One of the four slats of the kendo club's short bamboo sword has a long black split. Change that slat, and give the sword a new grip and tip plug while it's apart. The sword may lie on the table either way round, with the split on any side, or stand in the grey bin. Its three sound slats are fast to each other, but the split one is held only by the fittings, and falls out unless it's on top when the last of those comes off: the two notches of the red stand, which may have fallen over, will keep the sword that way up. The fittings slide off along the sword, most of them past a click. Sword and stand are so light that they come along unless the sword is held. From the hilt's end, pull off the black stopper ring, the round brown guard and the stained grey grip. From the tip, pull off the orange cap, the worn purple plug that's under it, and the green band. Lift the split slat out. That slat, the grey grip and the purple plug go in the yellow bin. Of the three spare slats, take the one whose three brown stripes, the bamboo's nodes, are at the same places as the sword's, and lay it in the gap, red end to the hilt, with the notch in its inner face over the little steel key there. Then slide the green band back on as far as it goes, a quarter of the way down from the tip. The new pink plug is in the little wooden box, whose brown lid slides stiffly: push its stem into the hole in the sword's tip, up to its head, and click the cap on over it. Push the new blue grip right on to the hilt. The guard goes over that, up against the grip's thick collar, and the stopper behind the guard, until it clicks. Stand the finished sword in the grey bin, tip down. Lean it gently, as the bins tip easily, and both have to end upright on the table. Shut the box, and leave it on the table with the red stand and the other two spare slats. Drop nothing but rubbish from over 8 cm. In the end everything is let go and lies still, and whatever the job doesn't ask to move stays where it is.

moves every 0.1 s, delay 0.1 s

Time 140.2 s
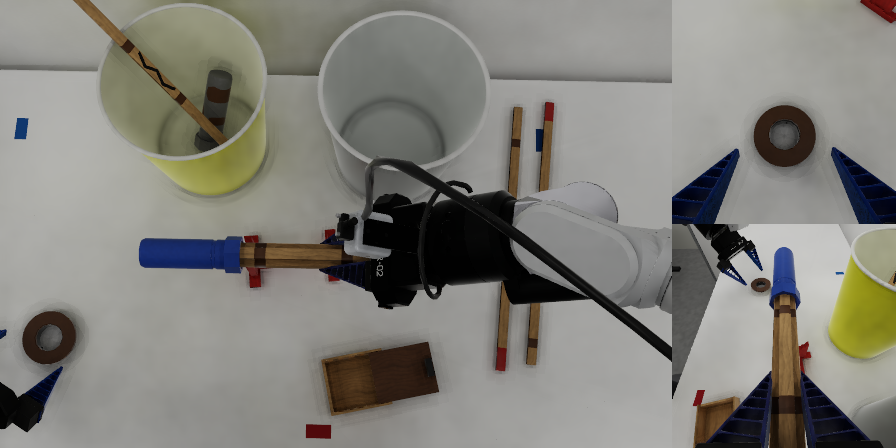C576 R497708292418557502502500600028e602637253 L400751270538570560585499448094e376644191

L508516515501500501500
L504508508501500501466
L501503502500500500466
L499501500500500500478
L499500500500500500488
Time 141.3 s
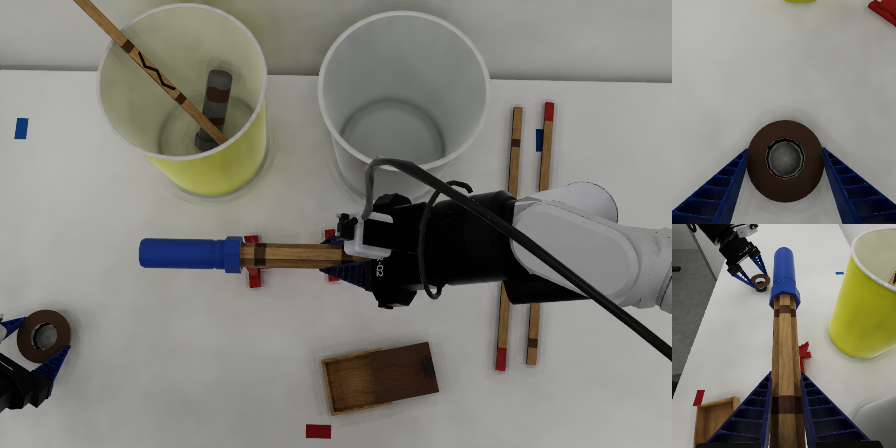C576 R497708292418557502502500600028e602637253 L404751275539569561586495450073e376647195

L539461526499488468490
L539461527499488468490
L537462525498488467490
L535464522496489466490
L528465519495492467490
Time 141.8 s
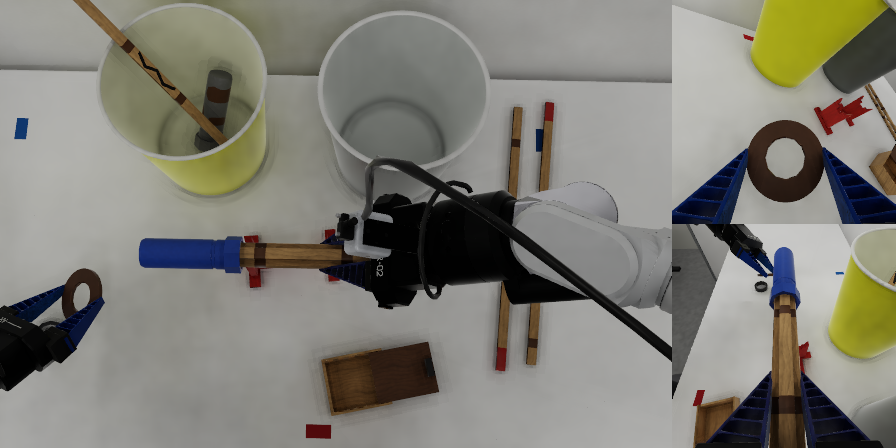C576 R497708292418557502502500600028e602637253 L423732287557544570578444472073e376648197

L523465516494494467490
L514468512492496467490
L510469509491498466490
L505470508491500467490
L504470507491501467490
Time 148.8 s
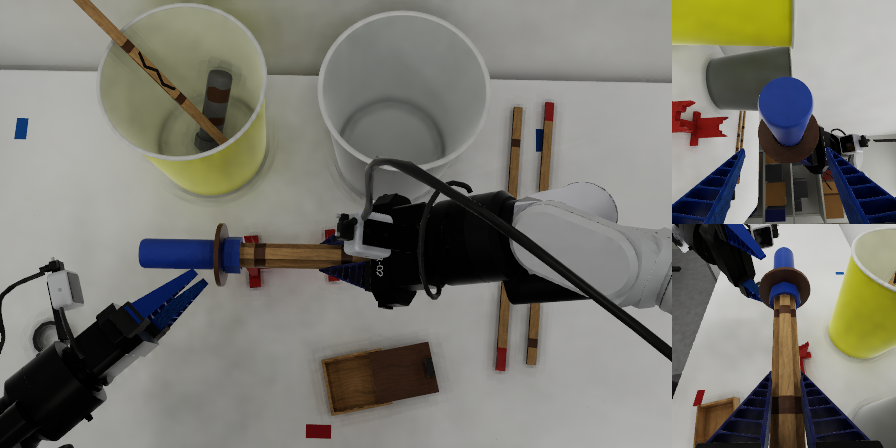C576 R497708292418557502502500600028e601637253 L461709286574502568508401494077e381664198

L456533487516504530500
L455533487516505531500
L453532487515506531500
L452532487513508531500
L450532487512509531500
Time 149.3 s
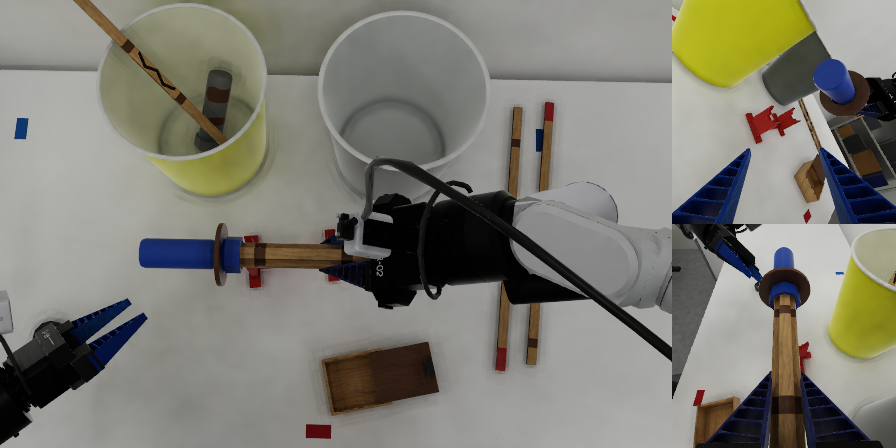C576 R497708292418557502502500600028e602637253 L439725279574522563554425463071e378656196

L449531487509511531500
L449531486507512532500
L449529488506513532500
L449529487505513532500
L448529487505513532500
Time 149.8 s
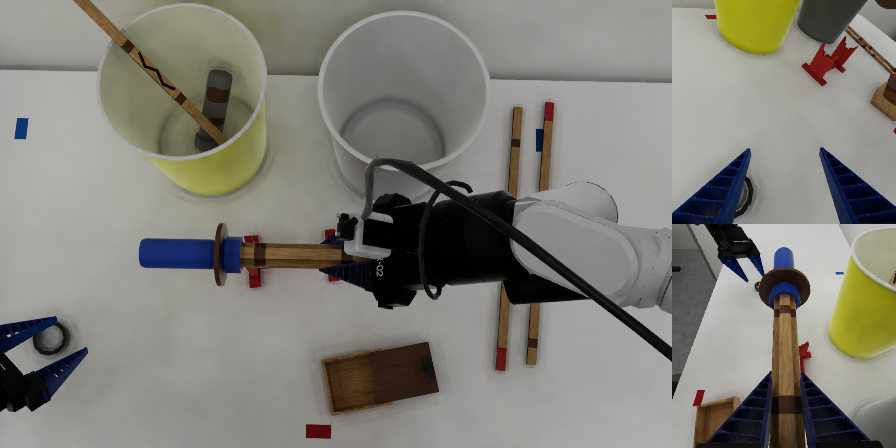C576 R497708292418557502502500600028e602637253 L413742272566553553573471438071e375648199

L449529486505513532500
L470517492503507518500
L491504498501502504500
hold
hold
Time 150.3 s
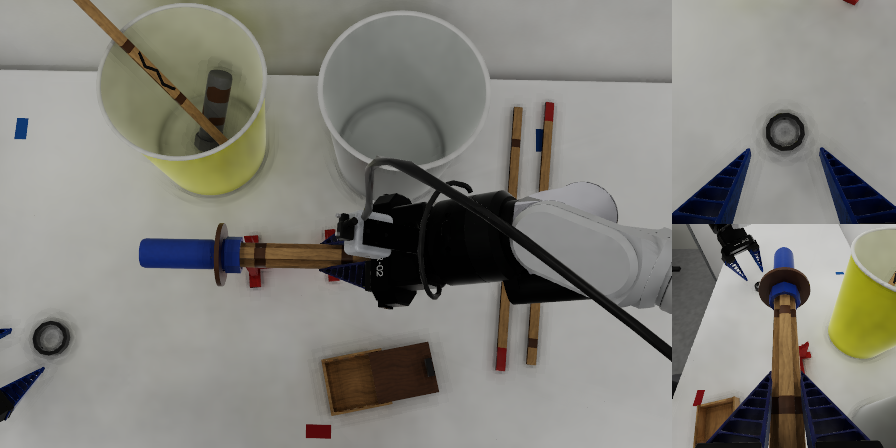C576 R497708292418557502502500600028e602637253 L398750269552570549569499427071e375645199

hold
hold
L508510507
L515521514
L516520515
L511515512
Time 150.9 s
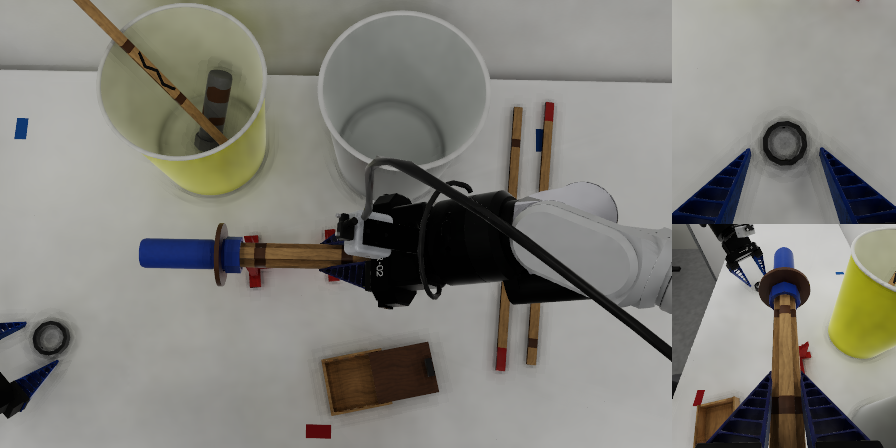C576 R497708292418557502502500600028e602637253 L401755272553570549568500427071e376650201

L505508506500500500465
L502503501499499500465
L499500500499499500478
L500500500500500500489
L500500499500500500489
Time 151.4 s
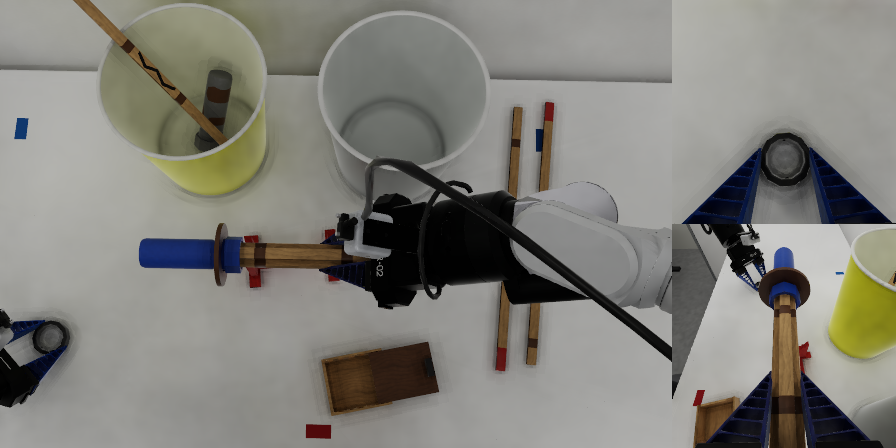C576 R497708292418557502502500600028e602637253 L404758274552570549569499427047e376653203

L500500499500500500489
L500490500
L501480500
L511467508498494488490
L522461515496489476490
L525459519495487472490
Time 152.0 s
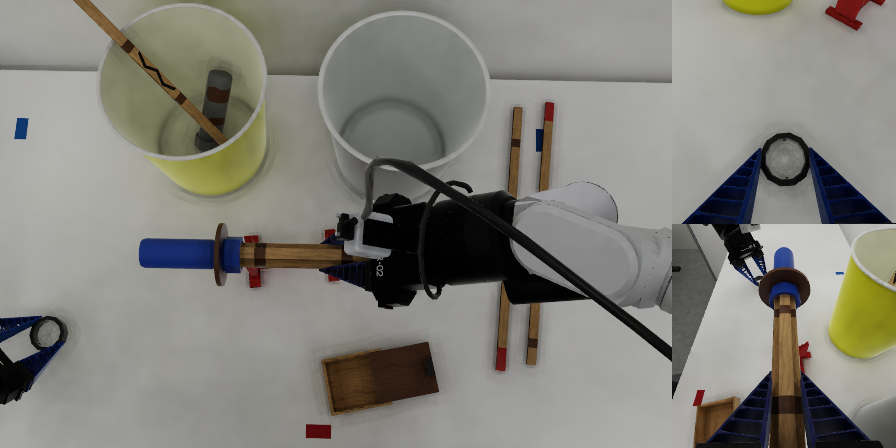C576 R497708292418557502502500600028e602637253 L407749276558564551572489432047e375648203

L524460520495487472490
L524461519494487472490
L524462518494487471490
L523464517492489471490
L521466516491490471490
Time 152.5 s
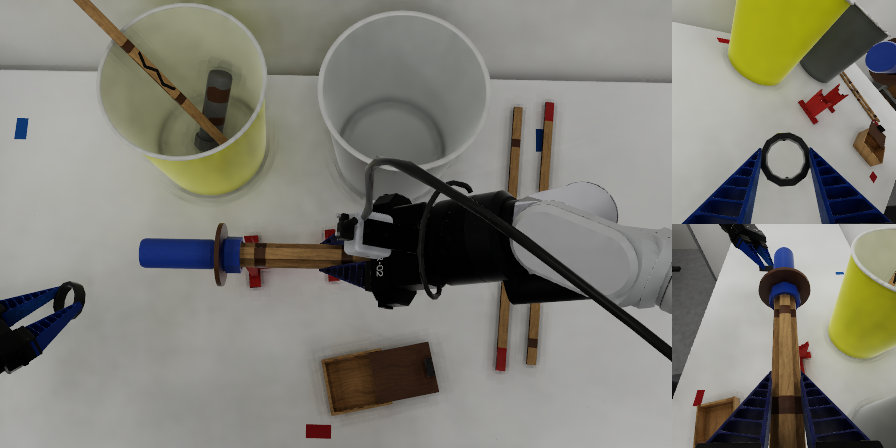C576 R497708292418557502502500600028e602637253 L420728285571538560568443454047e375649203

L518470515490491471490
L516473512488492471490
L512476511487493471490
L511478510487494471490
L510480510486495472490
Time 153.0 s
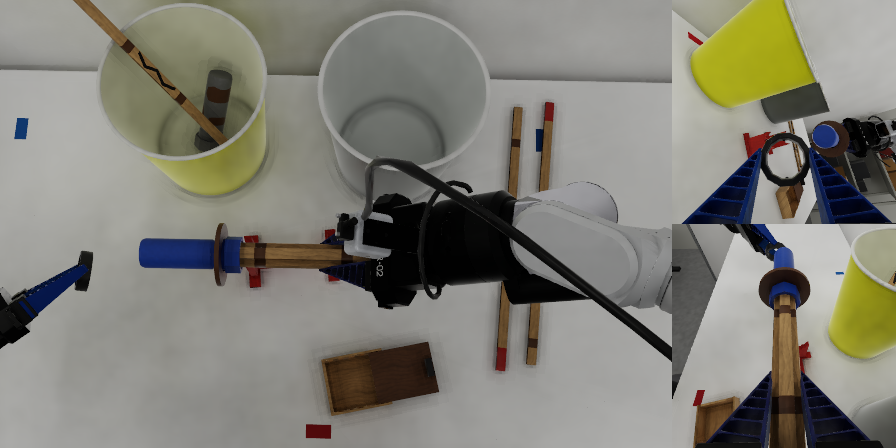C576 R497708292418557502502500600028e602637253 L428714292574513566533408481047e377653205

L509479510486495472490
L522485507491496480490
L536492503495498488490
L532496500498500495490
L522498499
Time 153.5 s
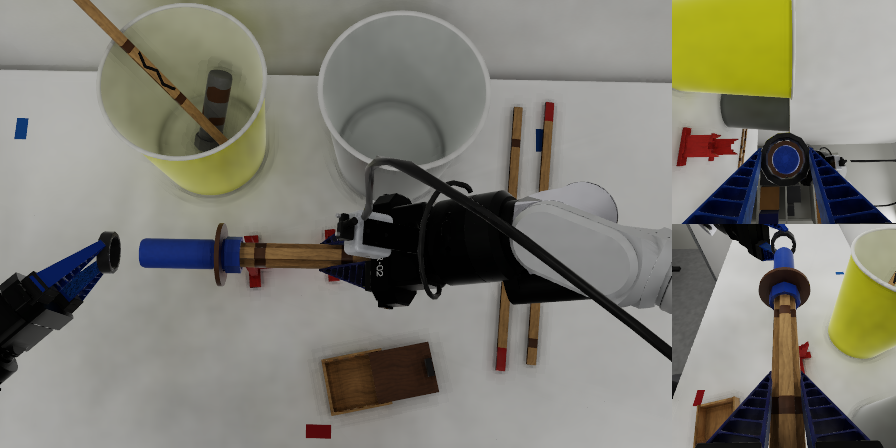C576 R497708292418557502502500600028e602637253 L438707295572500570500400500047e378658205

L511499499
L504499499
hold
hold
L502500501500500499490
L505501501
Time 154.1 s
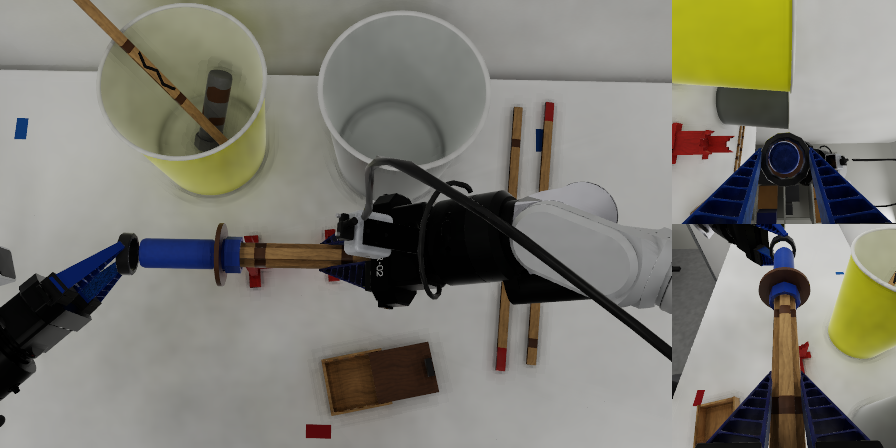C576 R497708292418557502502500600028e602637253 L442706295572499569499400500047e379659204

L507501501499501499490
L507501500
L506499500
L506500500
L507500500
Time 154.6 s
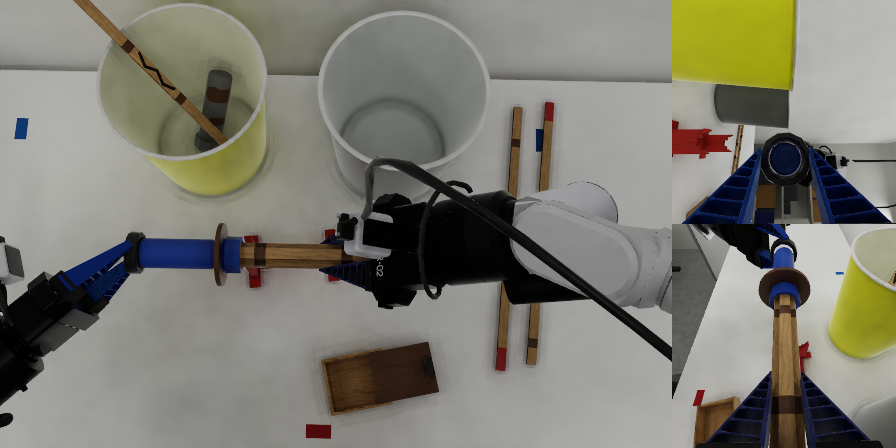C576 R497708292418557502502500600028e602637253 L445707295573499569498400501047e379660205

L507500500
L504499500
L502499500
hold
hold
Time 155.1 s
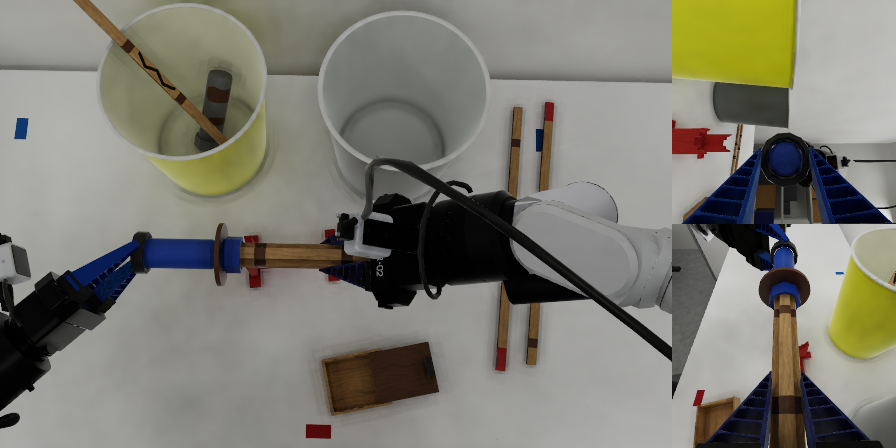C576 R497708292418557502502500600028e602637253 L447707295573499569498400501047e379661204

L512500500
L523500500
L528498499
L528498499
L526498499
L523498499
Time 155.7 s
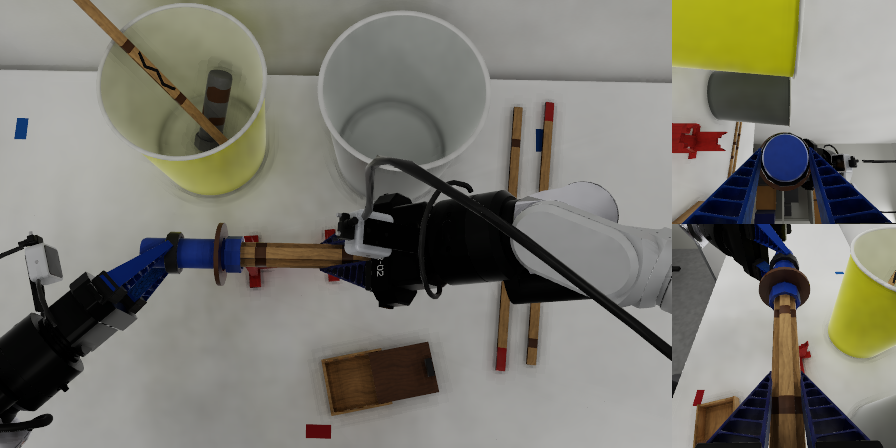C576 R497708292418557502502500600028e602637253 L457707295572500569499400501047e381664204

L518499499
L515499499
L512499500
L510499500
L509499500
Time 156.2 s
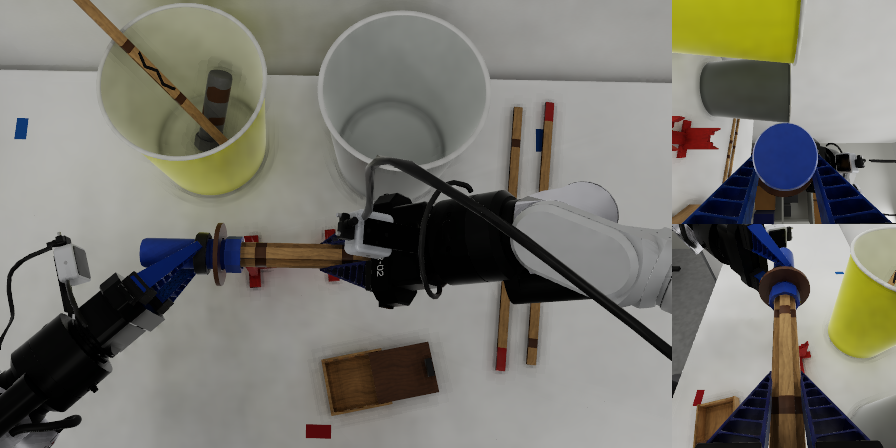C576 R497708292418557502502500600028e602637253 L465707295572500569498400501047e383668203

L506499499
L505499499
L506499499
L507499499
L507499499
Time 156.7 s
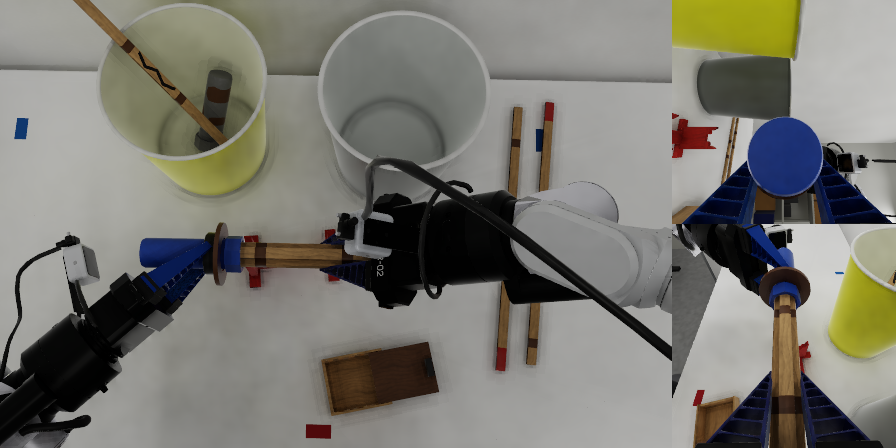C576 R497708292418557502502500600028e602637253 L467707295572500569498400501047e384669203

L504499500
L503499500
L502499499
L502499499
L502499499
L502499499
L502499499
L502499499
L502499499
L502499499
L502499499
L502499499
L502499499
L502499499501500500514
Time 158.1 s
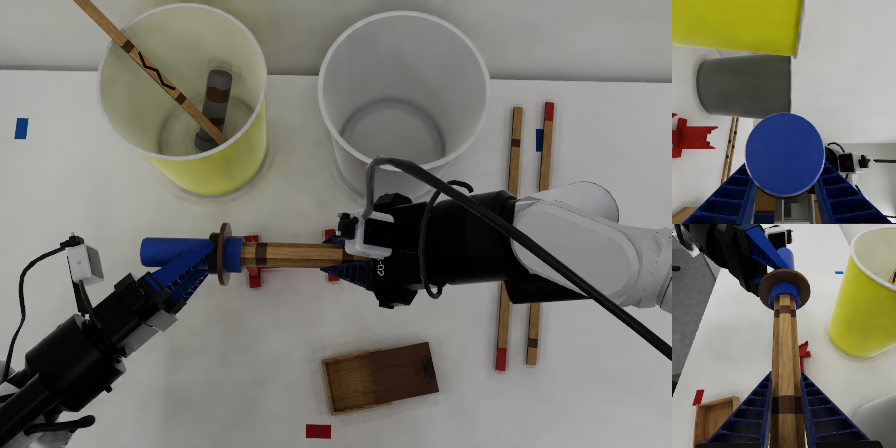C576 R497708292418557502502500600028e602637253 L468707295572500569499400501047e384670203

L502499499501500500513
L501499500500500499510
hold
hold
hold
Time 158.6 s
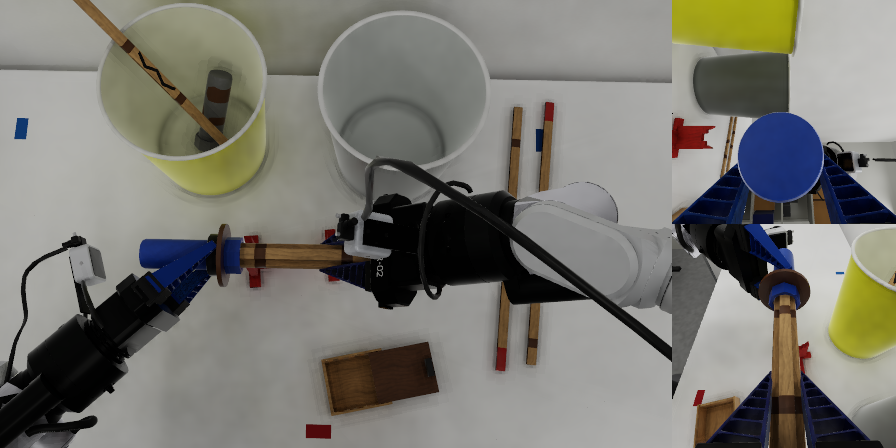C576 R497708292418557502502500600028e602637253 L469706295573499569498400500059e385670202

hold
L494501501500494500500
L490500501500489501500
L490500500500488501500
L494498501500493500500
L494499501500495500500
L492499502500493500500
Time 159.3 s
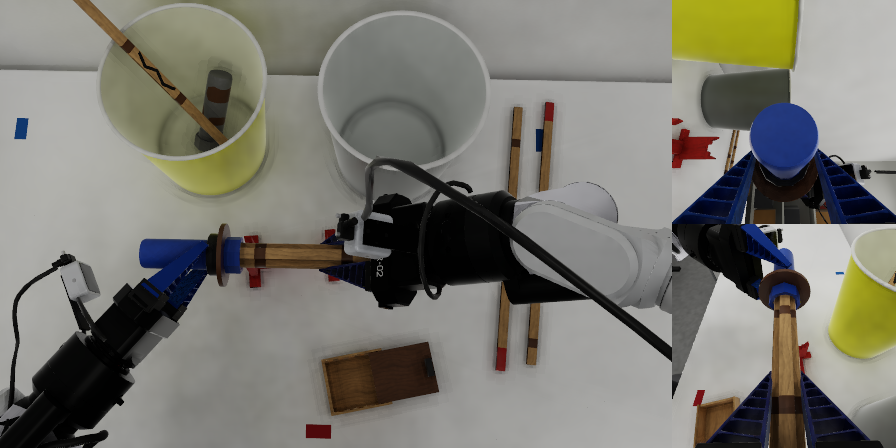C576 R497708292418557502502500600028e602637253 L466707295562499578499400500059e389674193

L492500501500492500500
L492499501500492500500
L492500501500492500500
L495500500500495500460
L498500500500499500460
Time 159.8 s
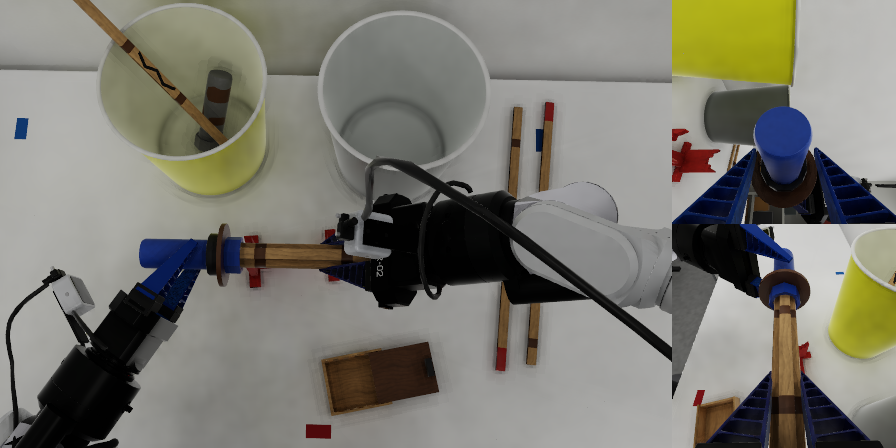C576 R497708292418557502502500600028e602637253 L463707295552499585498400500053e394677185

L499499501501500501473
L499499501500500501487
L499499501500500500487
L499499501501500500487
hold
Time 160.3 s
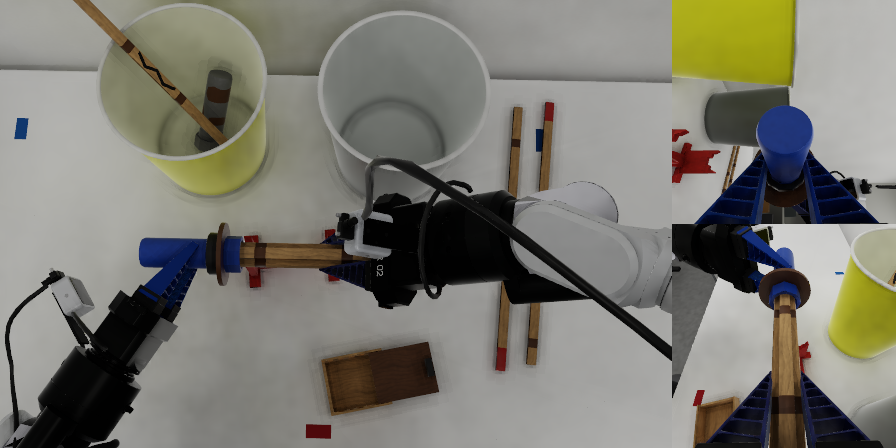C576 R497708292418557502502500600028e602637253 L462707295552499586499400500034e395677184

hold
hold
hold
R500500500500501499528
R500500500500501499528
R500500499500500500521
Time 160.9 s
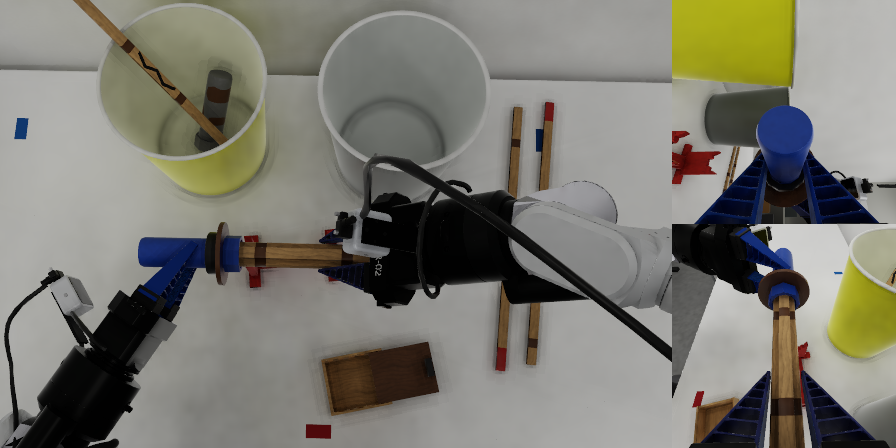C576 R497708292418557502503500600043e601637253 L462707296552499586499400500034e395677185

R501502499
hold
hold
hold
R516486500
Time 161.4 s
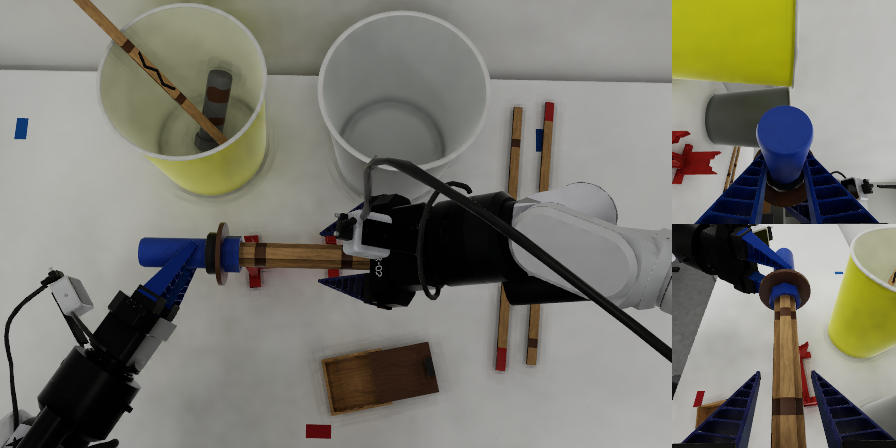C576 R497708292418557502503500600055e602636252 L462707296552499586499400500034e395677185

R531472500
R541465505499503502500
R544467504498504504500
R550469507497507505500 L488479507503502503490
R553470509496509505500 L476460514507503507490
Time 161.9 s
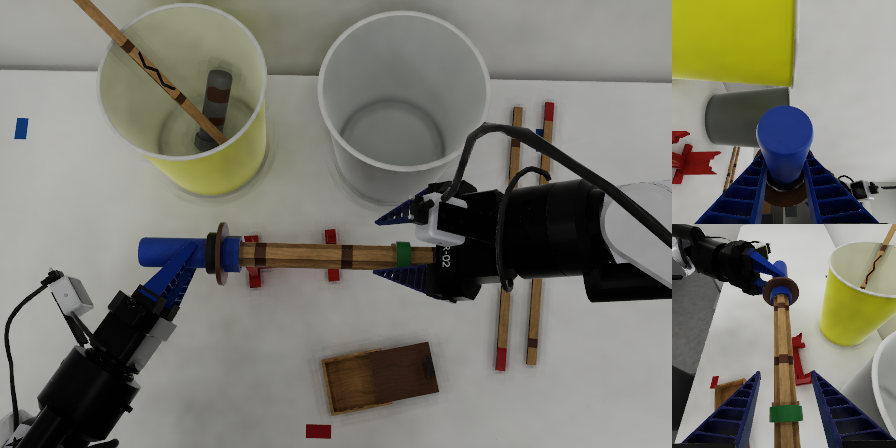C576 R515694292416554504507503600055e611629240 L461706296552499585500400499034e393676185

R555473510496510505500 L470449519511504509490
R556475509496510505500 L471450519510504509490
R558492504495512502500 L474449522510503510490
R559507499493514500500 L478448524511502511490
R544532489492512496500 L483449529511501513490
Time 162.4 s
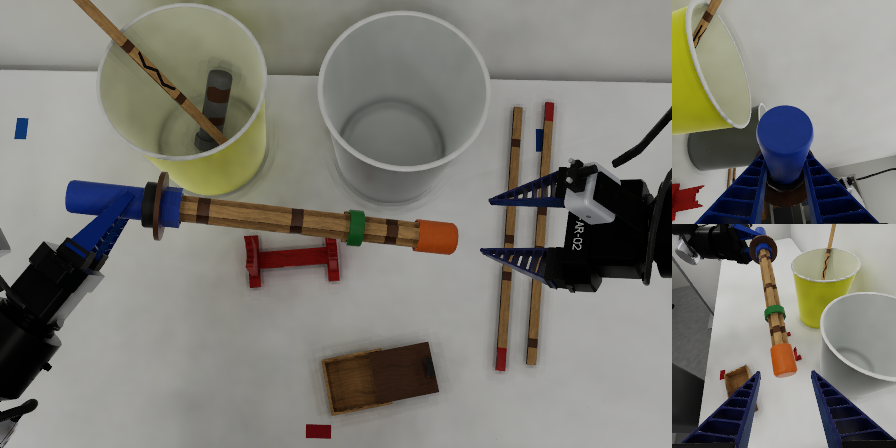C576 R543684295414548516525511596055e618621225 L448682306558494581514403482034e381661194

R530549485492511492500 L486450532511500514490
R515559479492508491500 L492450535511499514490
R509559478493506490500 L494452538510497515490
R502559475494502492500 L497452539511496516490
R498558474496498493500 L499452540511497516490
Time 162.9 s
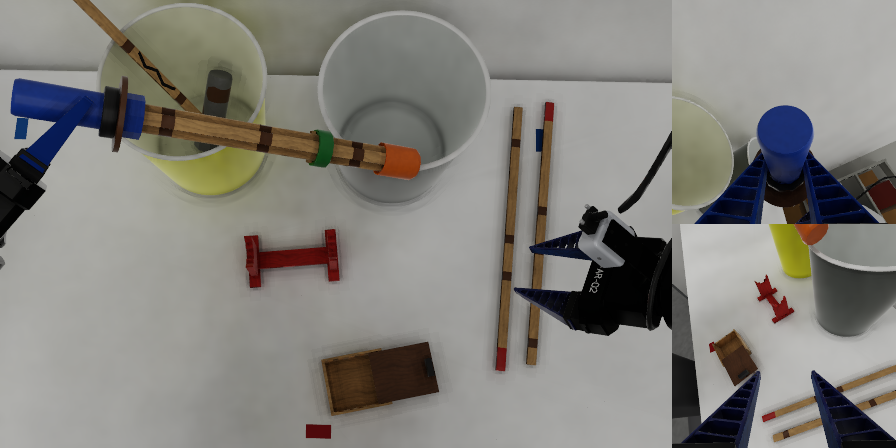C576 R556709287426563523542517589055e619622220 L444658323558493581538414466034e376649207

R491556470500489495500 L512465535509498518490
R484552467503483497500 L524479532507498520490
R479543468505476500500 L535498520503499518490
R475535469508470503500 L539509511501500515490
R473526473509469505500 L525509503500500508490
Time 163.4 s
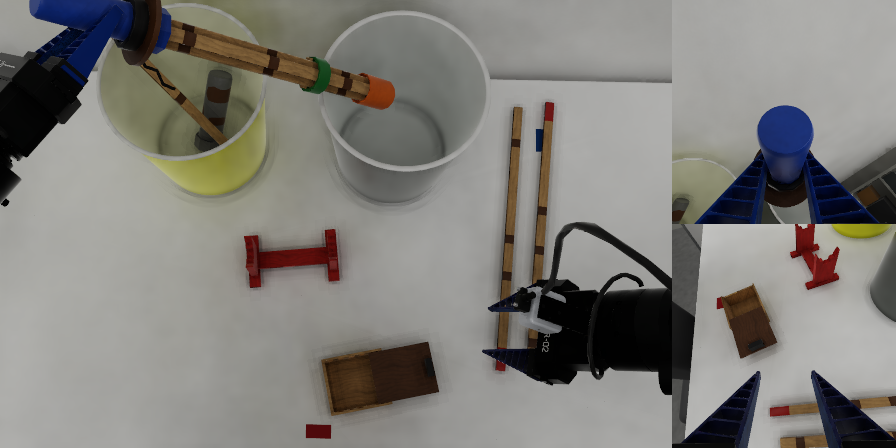C576 R548734272426567504514510599055e618637225 L454647338557502582563434458034e376642224

R473520475509470505500 L509501501
R484510488506483503500
R495502498501495501500
hold
hold
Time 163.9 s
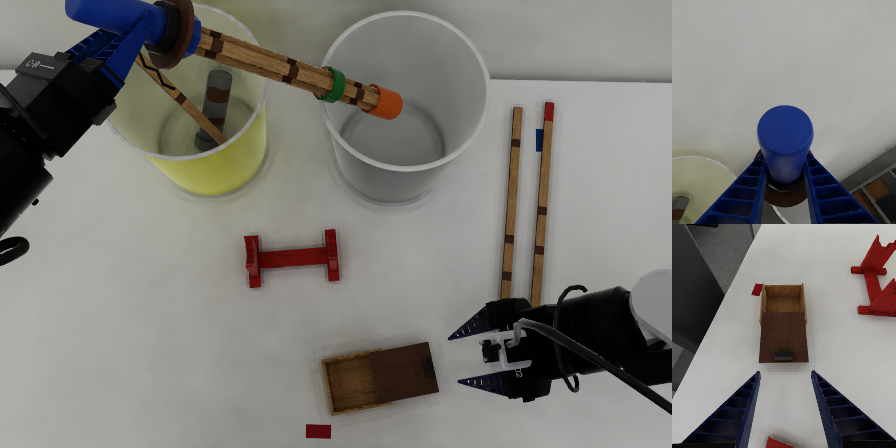C576 R540741264424564485481500598055e614648230 L459649338557504582565437458034e378643228

hold
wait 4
L514505502499500503490
L527511503499500506490
L531510501499501506490
L531512501499501506490
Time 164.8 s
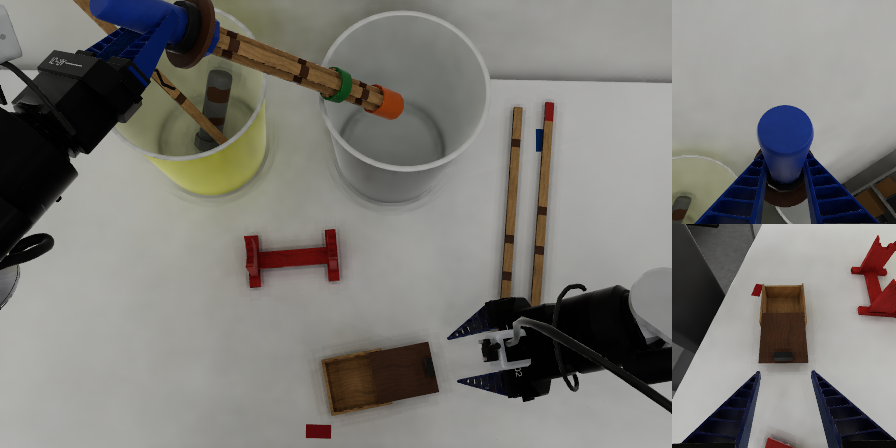C576 R540741264424563485481500598055e614648230 L465652339555508583569441459034e380645232

L532515503499501507490
L530514501499501505490
L527515502500500505490
L528521502499500505490
L522518501499501503490
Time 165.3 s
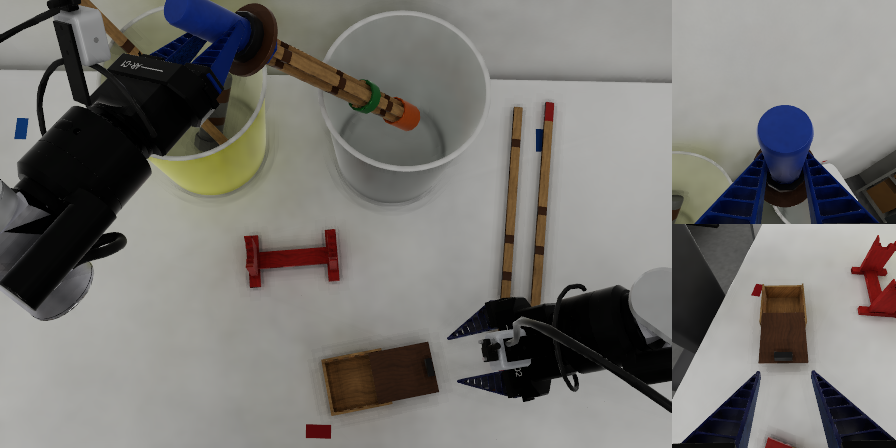C576 R540741264424563485481500598055e614648230 L479659340554515583575448460034e387652242

L520519502499501503490
L520523503499500504490
L519521501
L513518501
L510518501500500501490
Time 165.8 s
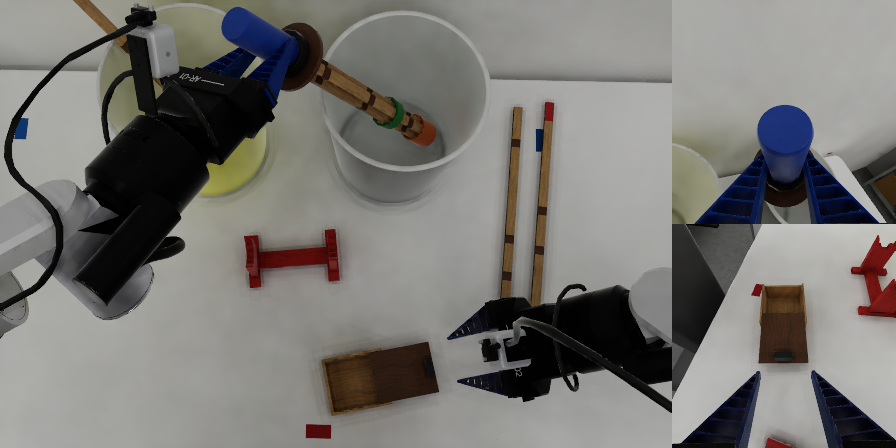C576 R540741264424563485481500598055e614648230 L489668341554518582577451460034e395660248

L507517500
L503513500
L501512499
L500513499500500499490
L500511499
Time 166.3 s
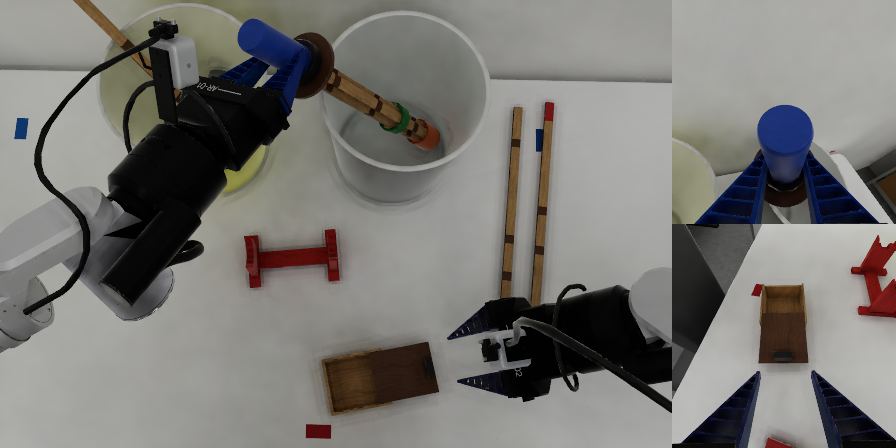C576 R540741264424563485481500598055e614648230 L491675342554518582578452460034e398665247

L499509499500500498490
L500504500
L500505499
L499505499
L499506499
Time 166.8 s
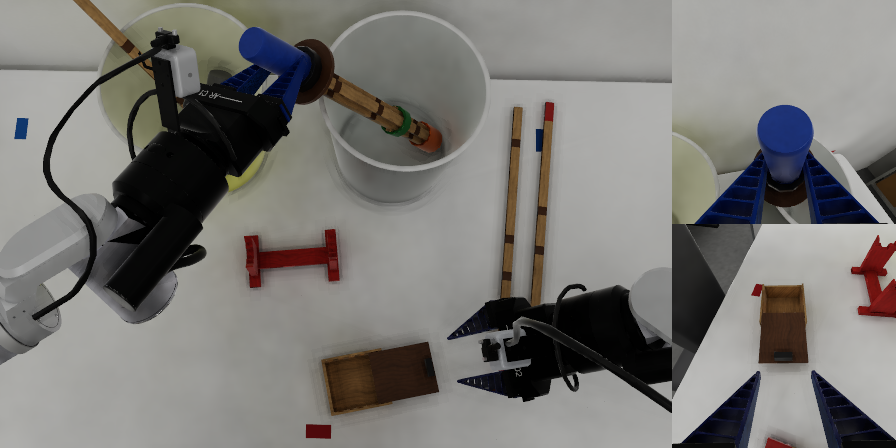C576 R540741264424563485481500598055e614648230 L491678341554517582577451460034e399668245

L499505500
L500503500500500499537
L500501500500500499537
L500502499499500499527
L500503499499500500508
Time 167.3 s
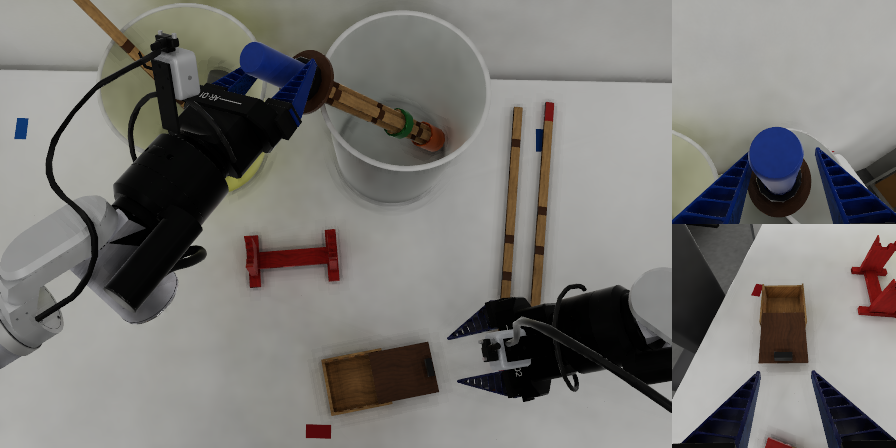C576 R540741264424563485481500598055e614648230 L491679342554516582576450459065e399670244

L500503499
L499503499
L499503499
L500502499
hold
hold
